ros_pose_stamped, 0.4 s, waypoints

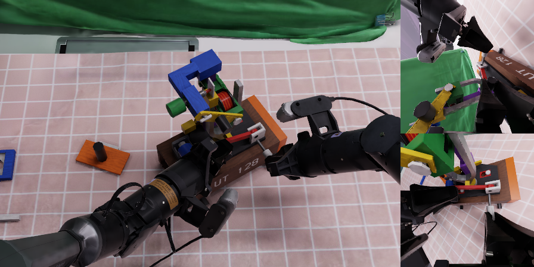R 384 -98 96, 26 57 -78, 49 -78 -40, 12. L 384 -11 122, 69 -63 -36, -20 31 -93, 15. Camera -1 14 861, 49 1 -87, 3 -100 0
right_pose: {position: {x: 0.3842, y: -0.0980, z: 0.0956}, orientation: {x: -0.921, y: -0.207, z: -0.200, w: 0.262}}
right_gripper: {position: 0.0121}
left_pose: {position: {x: 0.3837, y: -0.0110, z: 0.1219}, orientation: {x: -0.296, y: 0.769, z: -0.505, w: 0.255}}
left_gripper: {position: 0.0148}

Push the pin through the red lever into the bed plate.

right_pose: {position: {x: 0.3873, y: -0.0989, z: 0.0962}, orientation: {x: -0.921, y: -0.206, z: -0.200, w: 0.263}}
right_gripper: {position: 0.0055}
left_pose: {position: {x: 0.3838, y: -0.0111, z: 0.1220}, orientation: {x: -0.296, y: 0.770, z: -0.504, w: 0.257}}
left_gripper: {position: 0.0000}
